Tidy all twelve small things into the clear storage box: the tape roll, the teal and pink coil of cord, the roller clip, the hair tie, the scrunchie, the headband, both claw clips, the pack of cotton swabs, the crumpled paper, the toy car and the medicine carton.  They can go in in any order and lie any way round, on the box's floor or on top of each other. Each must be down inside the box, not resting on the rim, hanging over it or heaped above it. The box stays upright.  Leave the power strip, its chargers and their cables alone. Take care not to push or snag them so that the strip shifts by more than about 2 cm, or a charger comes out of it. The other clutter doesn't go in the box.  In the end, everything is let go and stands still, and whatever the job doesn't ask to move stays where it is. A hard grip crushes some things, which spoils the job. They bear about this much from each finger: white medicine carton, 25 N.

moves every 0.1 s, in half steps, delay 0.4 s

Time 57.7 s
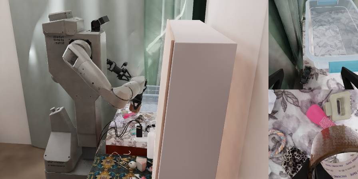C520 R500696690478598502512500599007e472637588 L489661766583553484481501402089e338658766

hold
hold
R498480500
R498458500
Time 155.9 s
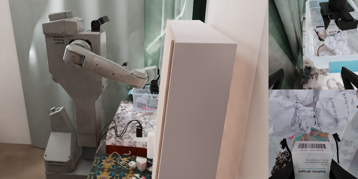C520 R538693736500600500500500600046e500626635 L489661766583553484481501402089e338658766

R502498504
R502498504
R502496504
R502498502
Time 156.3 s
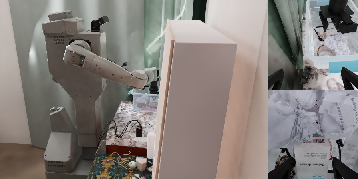C520 R537695736499600500500500600060e499627635 L489661766583553484481501402089e338658766

R500498502
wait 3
R500478496 L497518506500498502473
R501456492 L493538511500498502473
R499418468 L486580524500496502485
R498396444 L477616533498492504500
R500396411 L473640533497490506500
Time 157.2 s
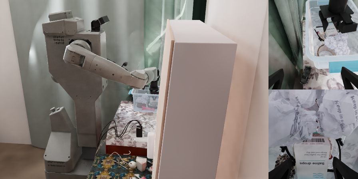C520 R538695736500600500500500600061e500626635 L489661766583553484481501402083e337657766

R501406399 L477644531497490506500
R496424392 L486628524498492504500
R493436394e483428397 L498608516500494502500
R492454392e477430398 L507570507
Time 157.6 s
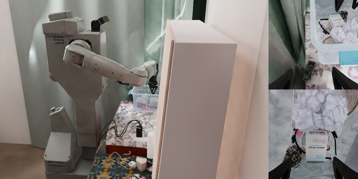C520 R535676729500600501498499600061e500619626 L486680771584553487484500401061e334654762

R496458388 L510542503
R498474390 L508514499
R495496394 L504504500
R492512422e463484436 Le498498516
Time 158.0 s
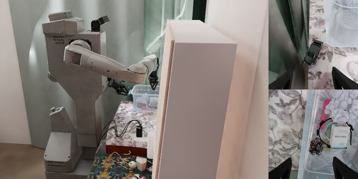C520 R533664710499600499499501600061e497610608 L484702775582556490488500401061e333653759

R490514447e473486455 Le498496516
R497506470
R501494494
hold
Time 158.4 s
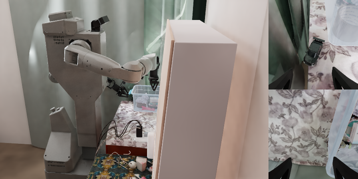C520 R533660693501600500500500600061e492604594 L485704775583555490489500401061e335655759

hold
hold
L514514497
L528528495498498502500
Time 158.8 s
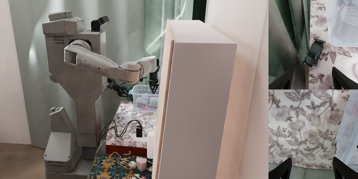C520 R532662688500600499500501600061e489602589 L486703775583555491488501401061e335655761

L546542493
L559540492
L546532495e541536522
L530522497e527522523
L514510500502502500460
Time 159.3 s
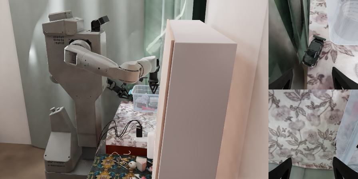C520 R532662688500600499500501600061e489602589 L488708775583556491489499401061e337657761

L504504502502500500460
L502500500500500500460
L500500498500500500468
L502498500500500500468
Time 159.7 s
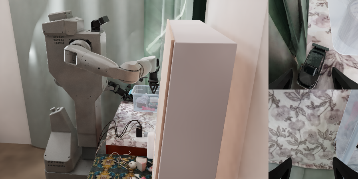C520 R532662688500600499500501600061e489602589 L496713773583555491489500401054e344664763

L502498500500500500468
L488488501
L476476503
L464464504
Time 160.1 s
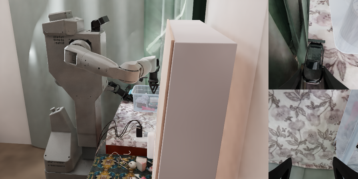C520 R532662688500600499500501600061e489602589 L495714774583555491489500401033e344664764

L454462503
L470476505
L486492500
hold
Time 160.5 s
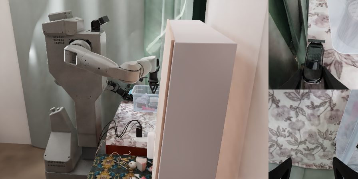C520 R532662688500600499500501600061e489602589 L494711773583555491489500401033e342662764

hold
hold
hold
L496478500500500502490
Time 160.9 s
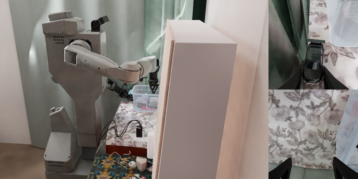C520 R532662688500600499500501600061e489602589 L488708774583556491489500401033e337657763

L490458503
L481416506501500506490
L469394507501500512490
L478370502501500508490
L490362497
L508366481499512490490
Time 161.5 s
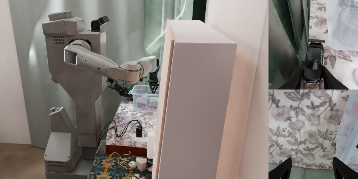C520 R532662688500600499500501600061e489602589 L488702774582557491490500401033e337656763

L525370467500520480490
L541406453498524478490e535536530
L551434450498522480490e553550524
L561458447496520480490
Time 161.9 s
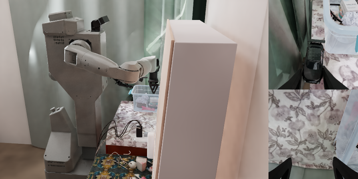C520 R532662688500600499500501600061e489602589 L484678775579561491489499401033e334653766

L563474447496520484490
L561492453499516488490
L560496457501514490490
L560506459499510494490
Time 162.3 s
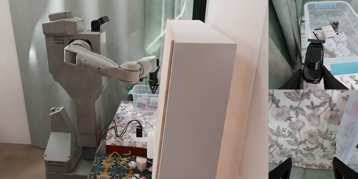C520 R532662688500600499500501600061e489602589 L493659765585547476473498404033e342661772

L564510461500508496490e579550508
L570518460502506500490
L575522464
L579532463505504506490
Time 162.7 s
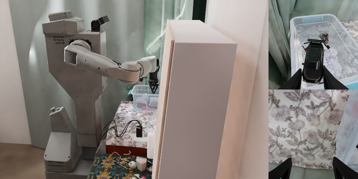C520 R532662688500600499500501600061e489602589 L503659756584542466464498407033e354669776

L579540463507506507490
L580554463507508511490
L581566465509506513490
L566574475509506513490
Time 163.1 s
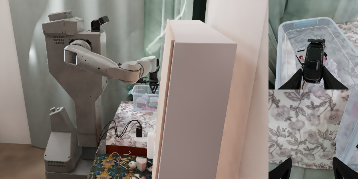C520 R532662688500600499500501600061e489602589 L516664747582543463460498408033e370679777

L550574482507506509490e557508522
L529556493507504507490
L516540500507502505490
L508518501
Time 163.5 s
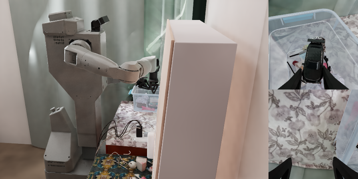C520 R532662688500600499500501600061e489602589 L532678738576552460455498411033e388685779

L506508501
L502504502500498500516
L502502502500498500516
L502502502500500500515
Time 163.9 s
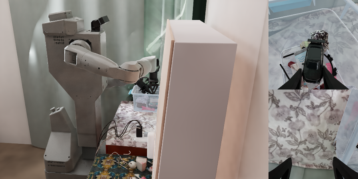C520 R532662688500600499500501600061e489602589 L536686737572557460453498412033e394686781

hold
hold
hold
hold
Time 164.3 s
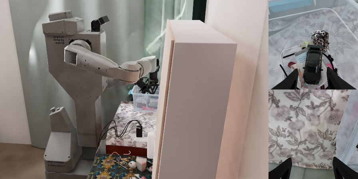C520 R532662688500600499500501600061e489602589 L536687737573557461453499412046e395686781

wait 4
L494480503500500496500
L489460505497498492500
L473428511495496487500
L460410518492492485500
L448418520491490487500
L444432518491490487500
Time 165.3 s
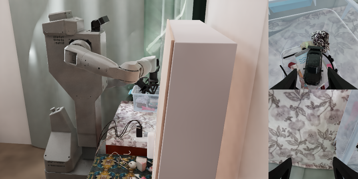C520 R532662688500600499500501600061e489602589 L536685737573555461453499412047e394686781

L446454520495490490500
L450468520497490494500
L462478516498492496500e450482499
L468480518498492496500e458482503
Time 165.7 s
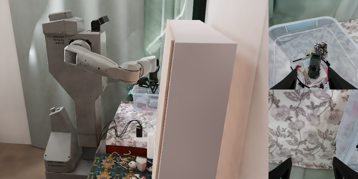C520 R532662688500600499500501600061e489602589 L529669741581545462458500409047e386685779

L475488511
L483492508
L490496503
L496496502
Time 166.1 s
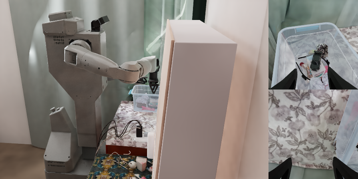C520 R532662688500600499500501600061e489602589 L521662745585541467464499407047e376682776

L498496500
hold
hold
hold
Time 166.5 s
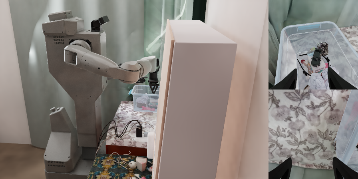C520 R532662688500600499500501600061e489602589 L518661746586541468465500406047e372680777

hold
hold
hold
hold
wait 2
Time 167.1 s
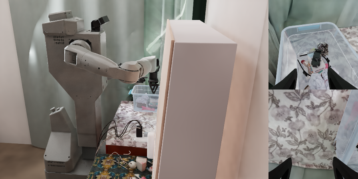C520 R532662688500600499500501600061e489602589 L518661746586540468465500406047e372680777

hold
hold
hold
